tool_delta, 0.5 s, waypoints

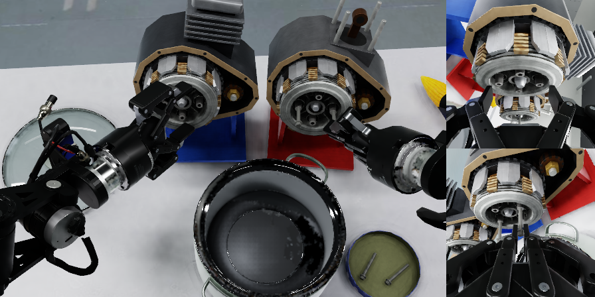R 163 652 371, -40 64 66, 62 72 -32, 10. L -53 662 416, 61 25 75, 1 -95 31, 78. Camera 902, 0 89 46, 100 0 0

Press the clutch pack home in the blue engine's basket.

R499495497475502466490 L508500507500501500499
